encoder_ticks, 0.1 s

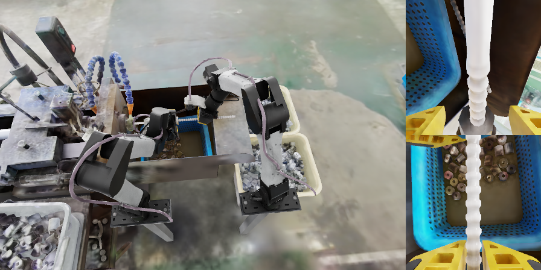R joints 20 119 86 -54 -31 -66, 341 -8 87, -14 50 -85, 99 0 -17, 10. L joints -22 86 25 23 -2 -104, 342 100 92, 75 -26 -60, 62 0 78, 50. Camera -197 9 922, 49 -2 -87, -8 -100 -2
2280,3403,3024,1433,1699,1300,10,1799,3023,2336,2311,2025,870,50

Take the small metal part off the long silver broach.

2280,3403,3024,1433,1700,1300,0,1799,3023,2336,2312,2025,870,46
